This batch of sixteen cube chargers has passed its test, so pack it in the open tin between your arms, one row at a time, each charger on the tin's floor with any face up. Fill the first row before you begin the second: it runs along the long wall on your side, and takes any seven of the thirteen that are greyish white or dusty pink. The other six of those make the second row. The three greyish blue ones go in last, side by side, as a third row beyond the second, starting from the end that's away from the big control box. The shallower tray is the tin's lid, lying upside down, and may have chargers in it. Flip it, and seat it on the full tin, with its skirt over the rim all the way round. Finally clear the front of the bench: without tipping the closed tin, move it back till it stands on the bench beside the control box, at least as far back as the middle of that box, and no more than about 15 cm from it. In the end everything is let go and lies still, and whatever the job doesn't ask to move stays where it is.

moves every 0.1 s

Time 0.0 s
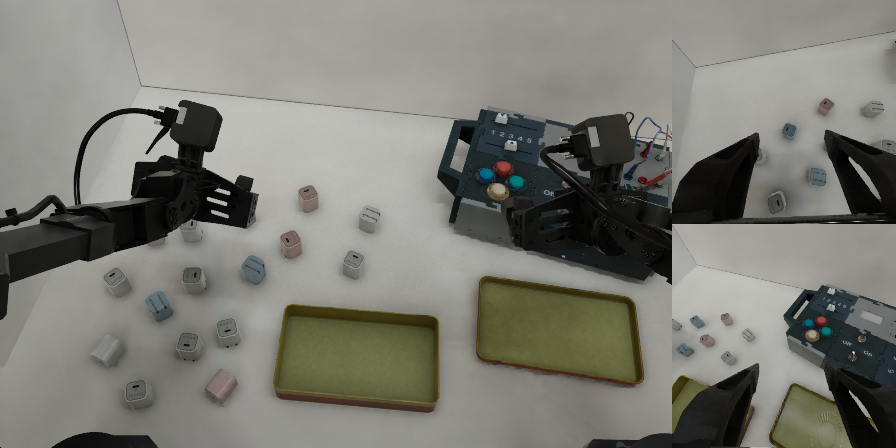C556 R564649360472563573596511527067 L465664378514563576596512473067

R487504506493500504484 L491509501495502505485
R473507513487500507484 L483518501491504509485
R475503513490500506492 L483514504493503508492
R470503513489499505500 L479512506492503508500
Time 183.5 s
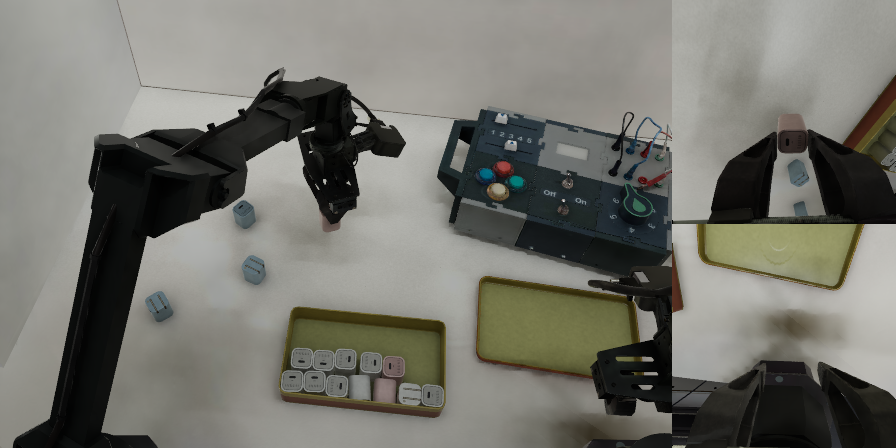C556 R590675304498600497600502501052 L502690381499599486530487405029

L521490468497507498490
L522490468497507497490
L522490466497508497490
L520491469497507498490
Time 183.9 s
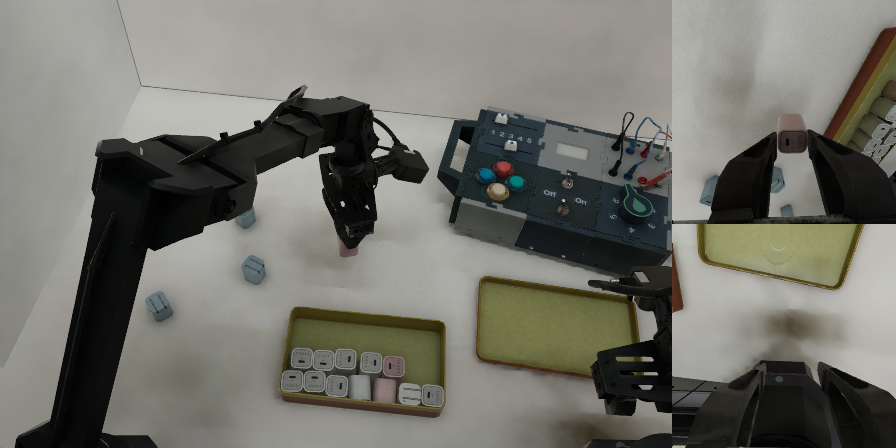C556 R590675304498600497600502501052 L508689370500598481522482404029

L522491467497507498490
L522492465496508498490
L520492467497507498490
L521492466496508498490
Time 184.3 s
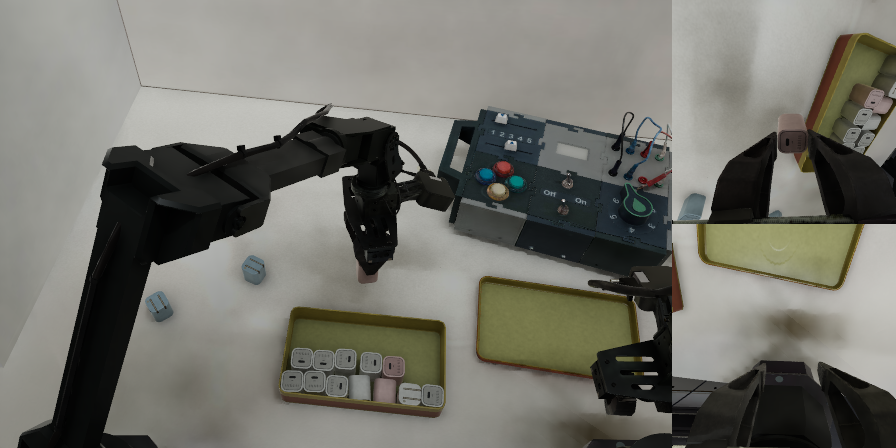C556 R590675304498600497600502501052 L515689359499597477514477404029

L521493465496508498490
L520492468496507497490
L521493465496507498490
L521493464496507498490
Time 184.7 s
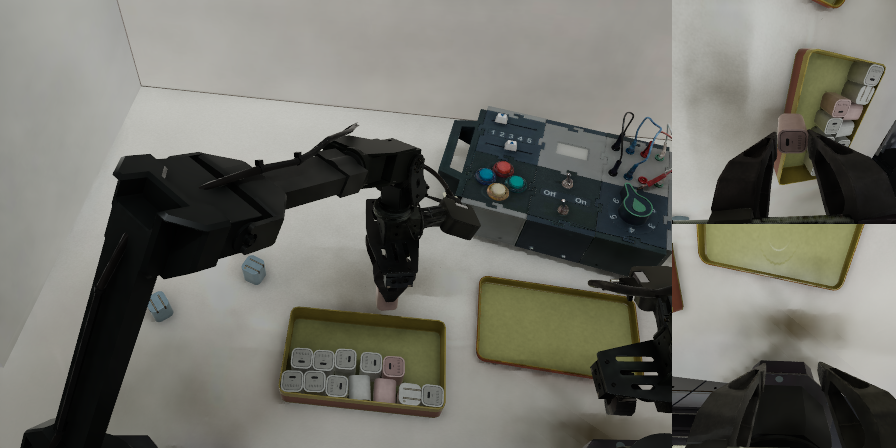C556 R590675304498600497600502501052 L522689348498596472506472404029

L519493466496507498490
L519495467496507498490
L517495470496507498490
L515495473497506498490
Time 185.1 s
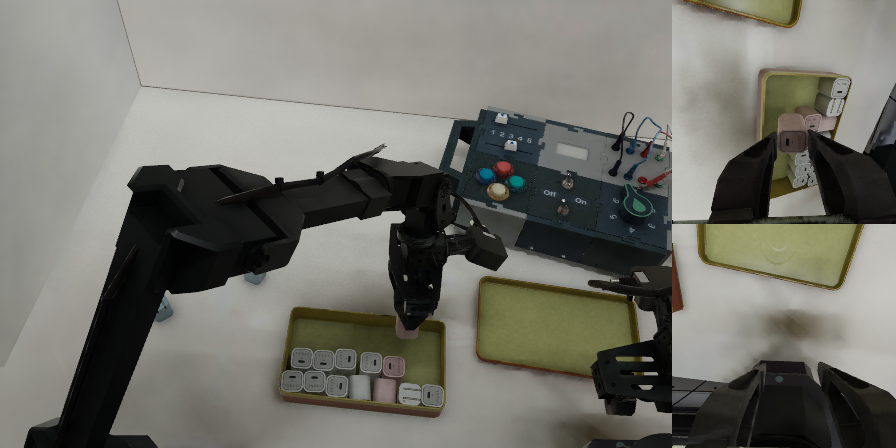C556 R590675304498600497600502501052 L528689338497595468499468405029

L513496476497505498490
L509496484498503499490
L507497486498504499490
L506497487497504499490
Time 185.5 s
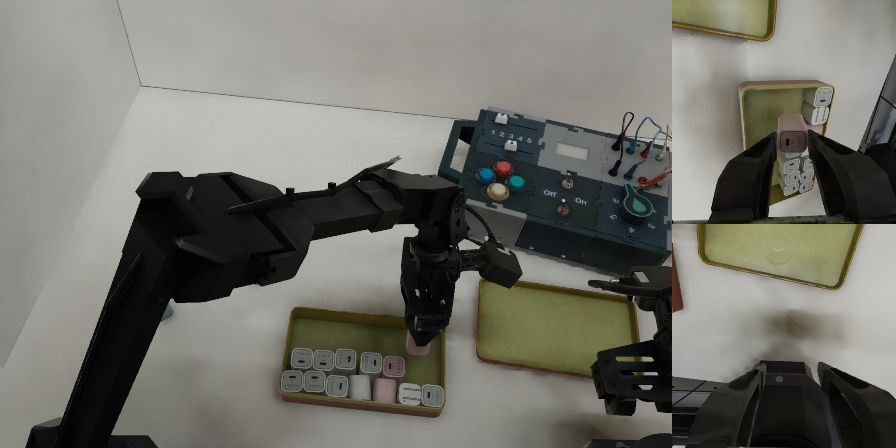C556 R590675304498600497600502501052 L531689333497594466495465406029

L506498487497504499490
L506499489497504499490
L507499489498504499490
L507499490498504499490
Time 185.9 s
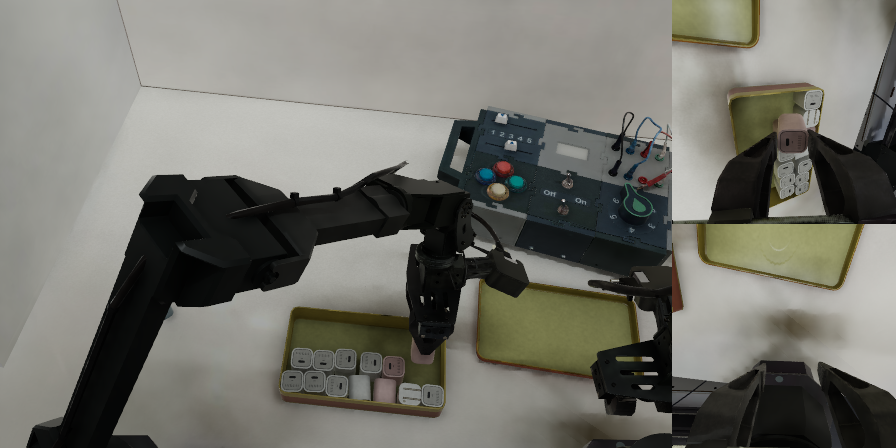C556 R590675304498600497600502501052 L532688330496593464492463407029

L507500490498504499490
L506501492498503499490
L504501495
L503500498
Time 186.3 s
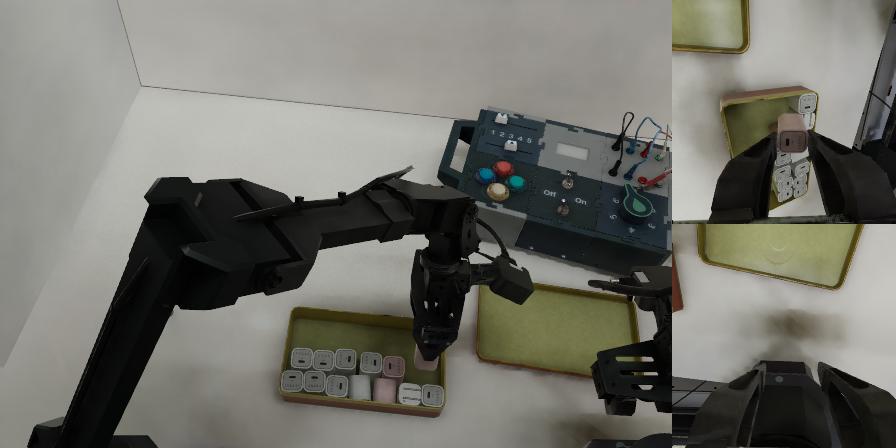C556 R590675304498600497600502501052 L533688328496593463490462408029

L503500498
L502500498
L503499498
L501500499
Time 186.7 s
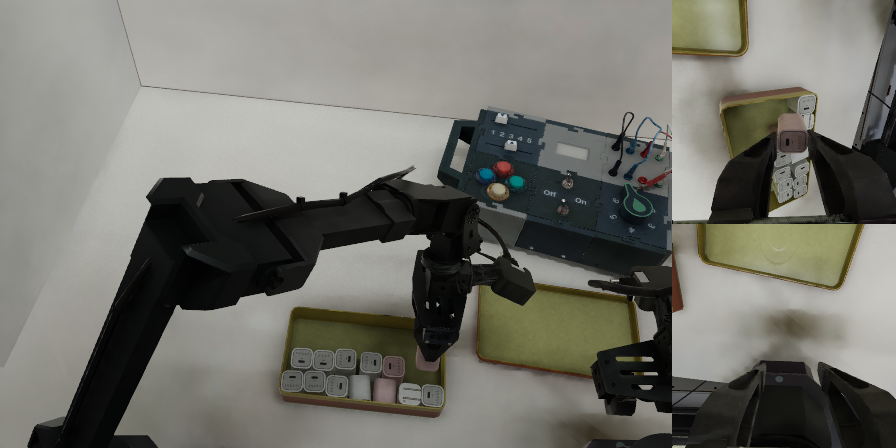C556 R590675304498600497600502501052 L534688328496592462489462408029

hold
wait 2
L500504501
L499509501
L499515501
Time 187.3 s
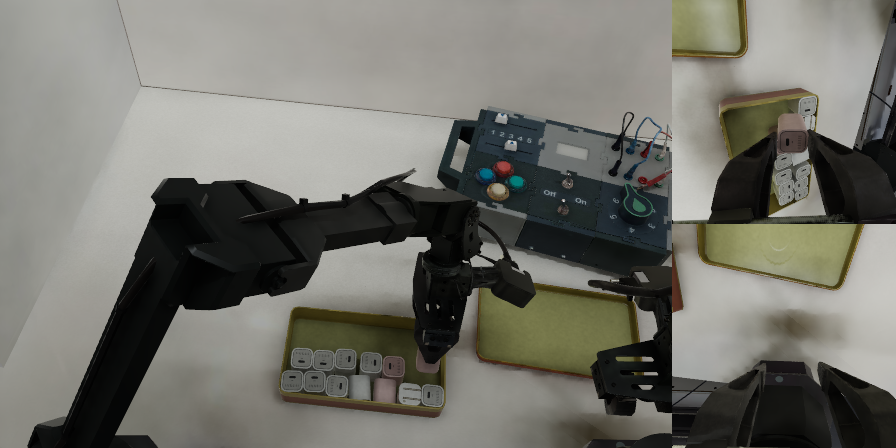C556 R590675304498600497600502501052 L534690328496592462488462408029

L499519500
L498518500
L497516499
L497513499
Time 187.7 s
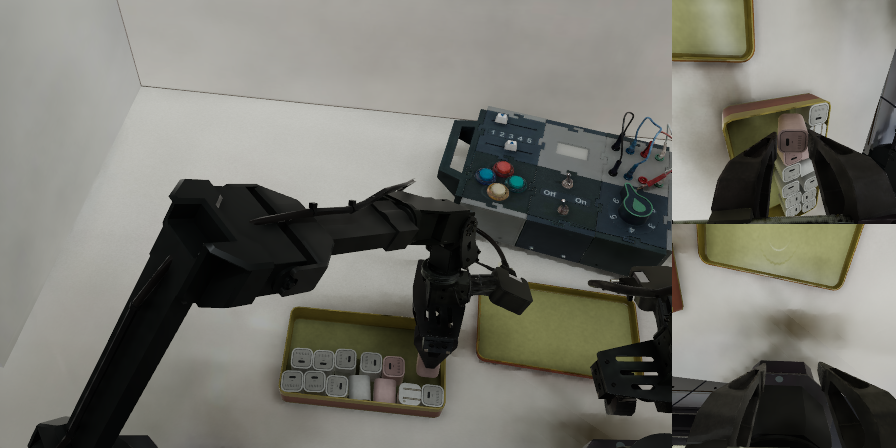C556 R590675304498600497600502501052 L535695328496593463488462408029

L497512499
L496511499
L496509499
L496508499
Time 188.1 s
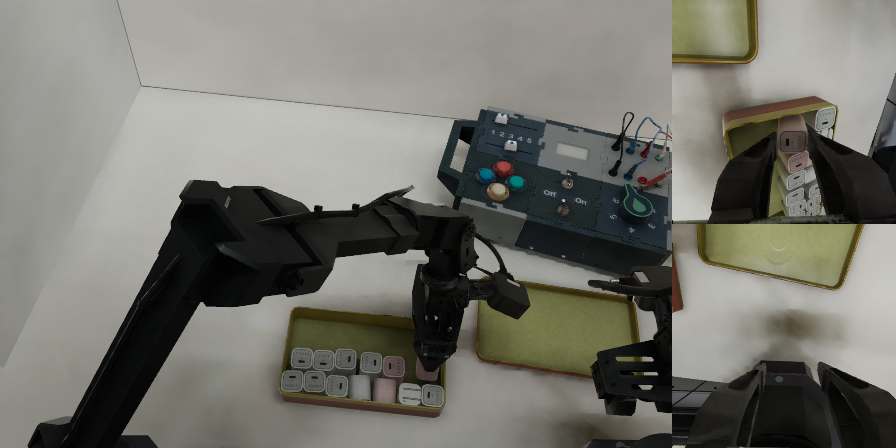C556 R590675304498600497600502501052 L535698328496593463488462408029

L496509499
L496507498
L496505499
L496503498
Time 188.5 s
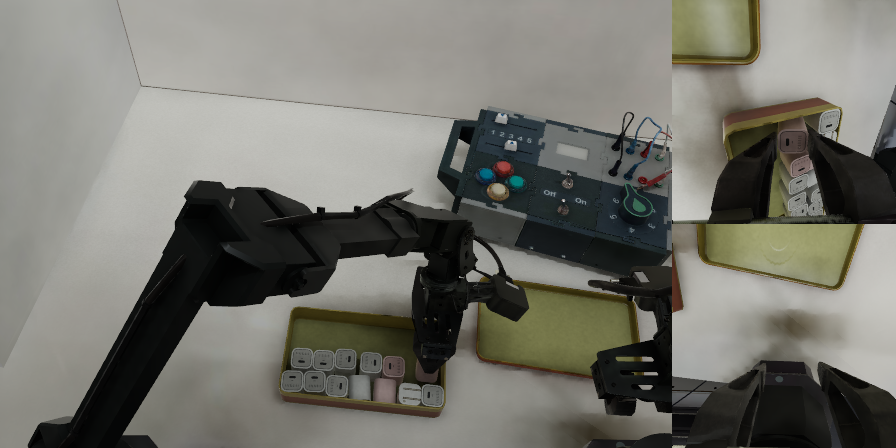C556 R590675304498600497600502501052 L535700328497593463488462408029

L496503499
L496503498
L496502499
L496502499
L497502499
L498501500
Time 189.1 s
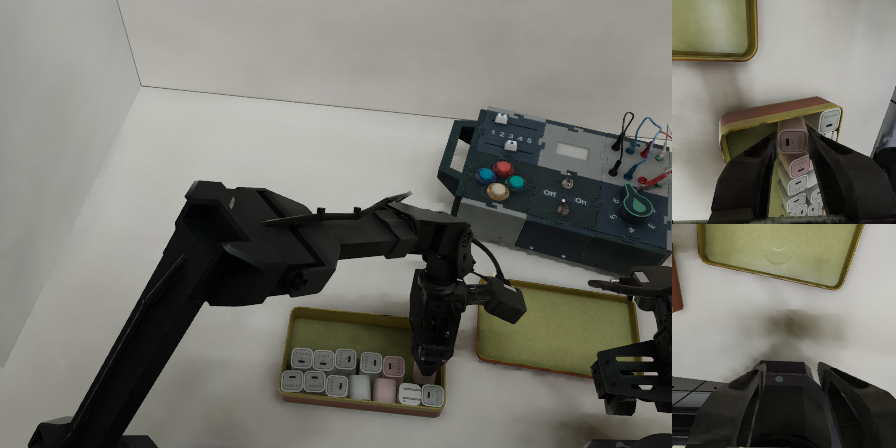C556 R590675304498600497600502501052 L534700327496592462488462408029

hold
hold
hold
L500500500500499500514
L500500500500499500512
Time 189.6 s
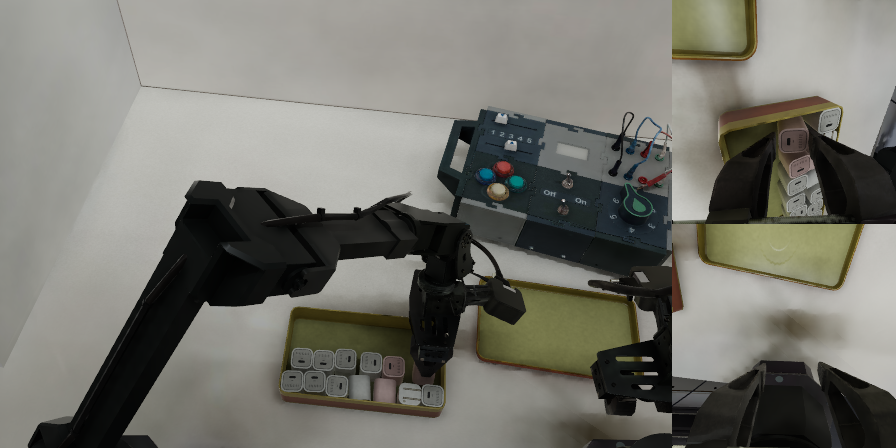C556 R590675304498600497600502501052 L534700327496592462488462408035

L501496497500500500509
L502490495
L502491490500499500507
L503491485501499499507
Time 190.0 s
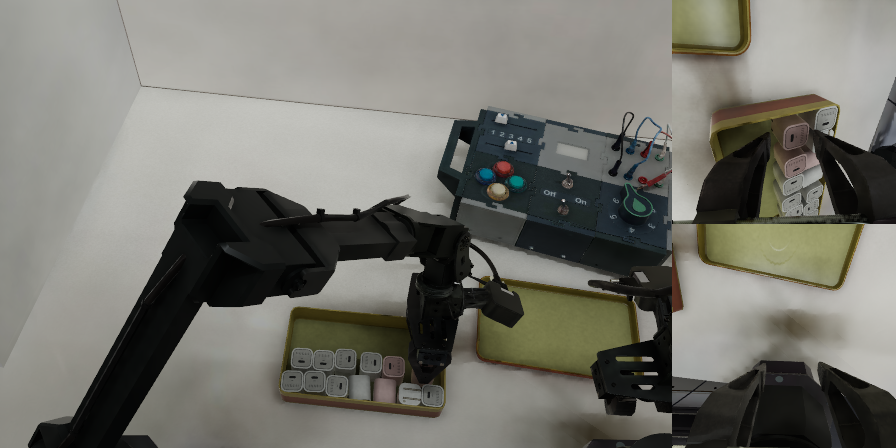C556 R590675304498600497600502501052 L533700325495592461490460409044

L503492486501500499510
L503492489501501498507
L502493496
L502493501
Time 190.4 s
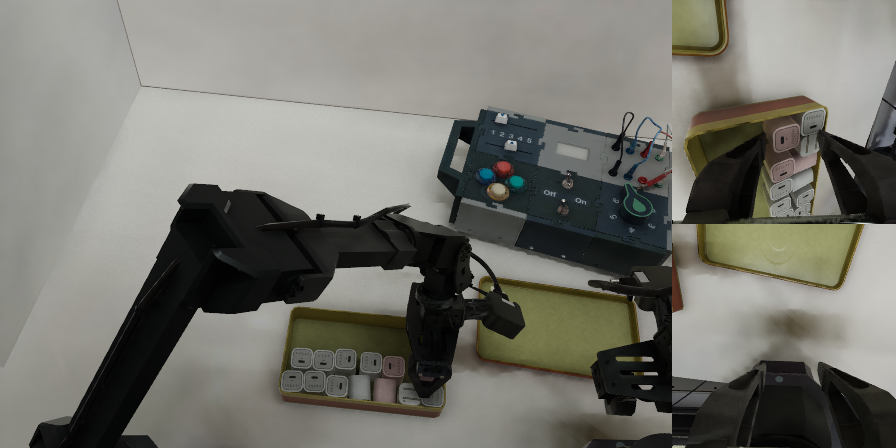C556 R590675304498600497600502501052 L533700322495592461489460409052

L503492503501500499508
L502492503501500499508
L503476504502500498505
L505460505
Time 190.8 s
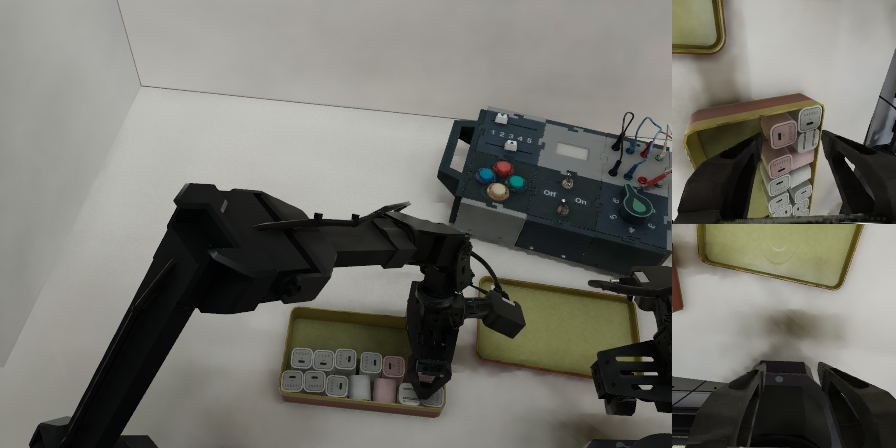C556 R590675304498600497600502501052 L532697322494592461489460409060

L497465513504495499500
L488480520506490500500
L480491529506487501492
L474495535506486501492
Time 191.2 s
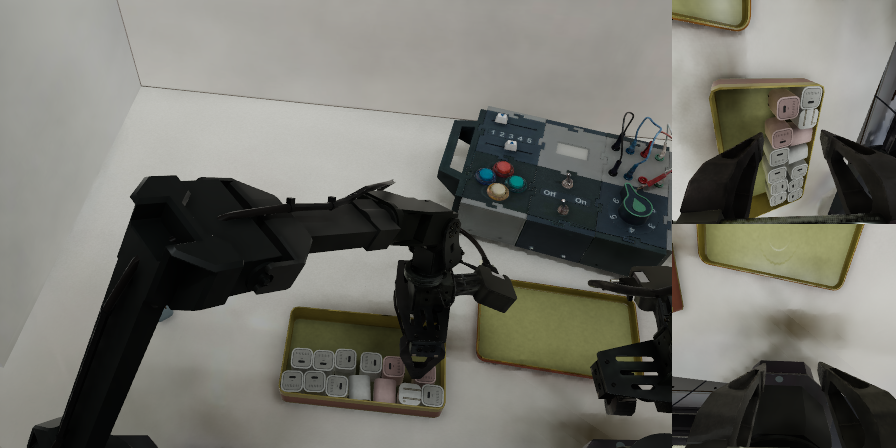C556 R590675304498600497600502501052 L528692328496593464499464407056

L476495531505489500495
L476495530506489500500
L475495530506489501500
L478495528506490500500
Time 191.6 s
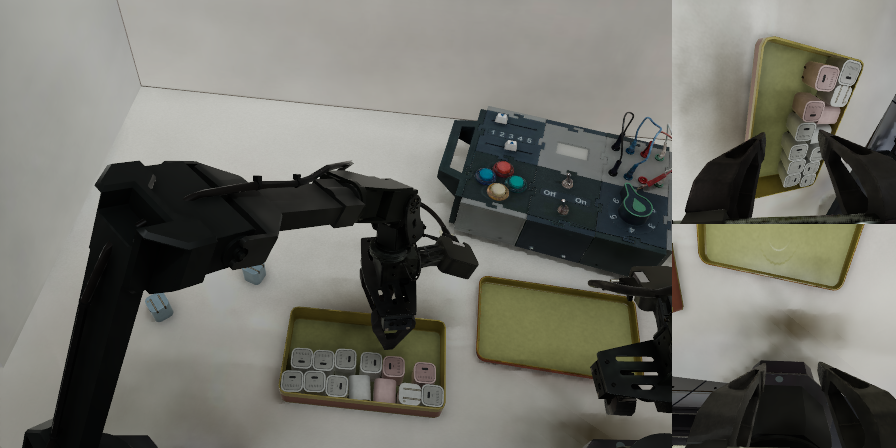C556 R590675304498600497600502501052 L519692337499595469511469406053

L476494529505490500500
L474495532506489501500
L477495529505490501500
L475495530506490501500
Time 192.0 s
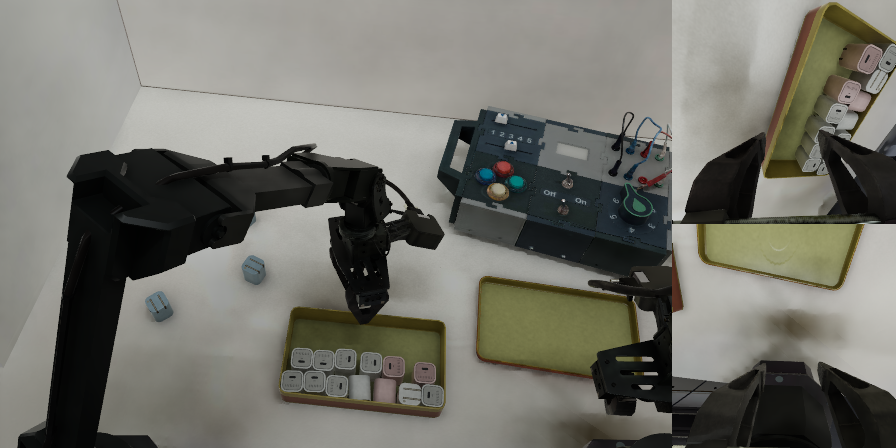C556 R590675304498600497600502501052 L510693346500596473522474406053

L474494531506489501500
L476494528505490501500
L475494530506489501500
L474494531506489501500
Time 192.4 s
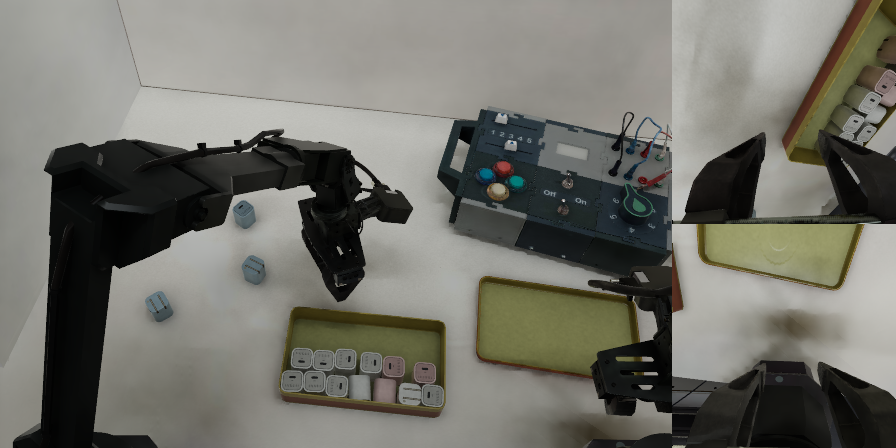C556 R590675304498600497600502501052 L501693355501597478534479408053

L477494529506490501500
L475494531506490501500
L474494533507489501500
L477493532506490500500
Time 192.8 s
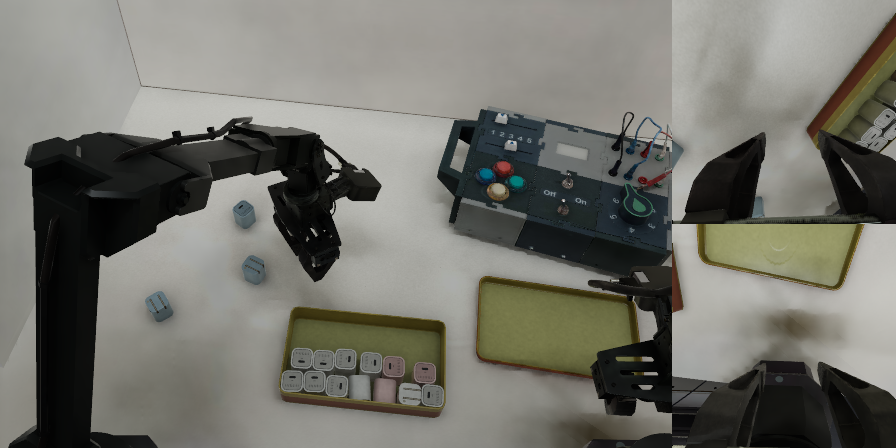C556 R590675304498600497600502501052 L492693363501598482544483412053

L476493534507489500500
L475494536507489501500
L477495533507490501500
L475497533506489502500
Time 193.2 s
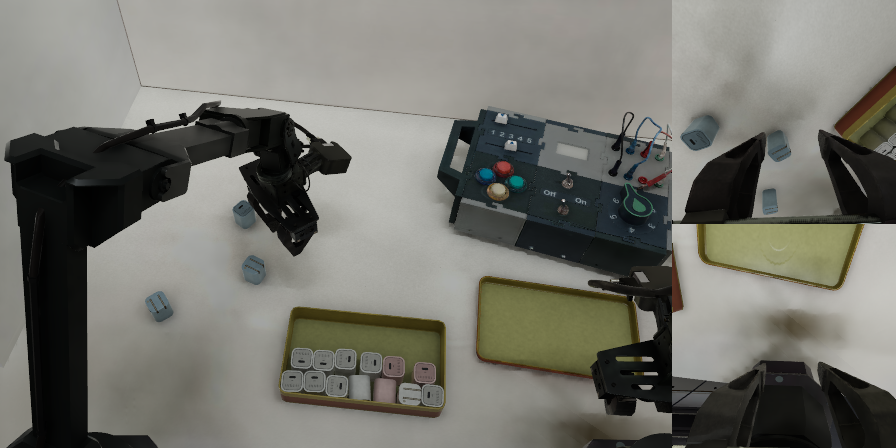C556 R590675304498600497600502501052 L484692372502599488555489417053

L474500534506489502500
L476500531505490502500
L476501530505490501500
L478502528505491501500
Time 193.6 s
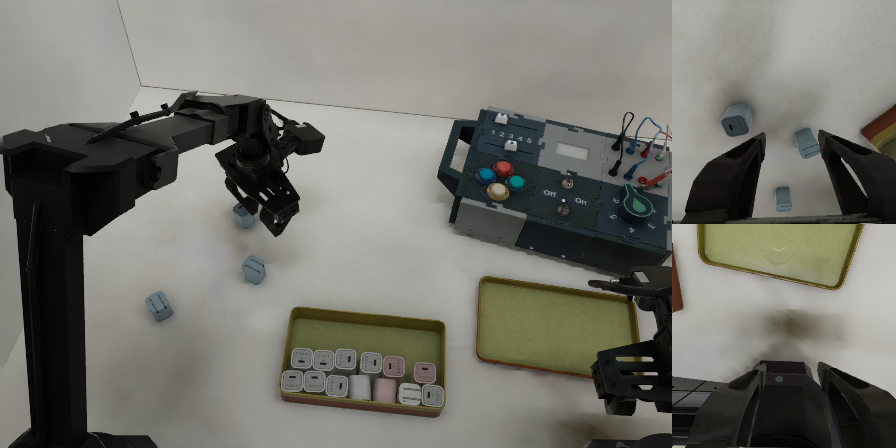C556 R590675304498600497600502501052 L476692381501600493564494423053

L480502526505492501500
L483501523504493501500
L488500518503495501500
L491500516504495501500
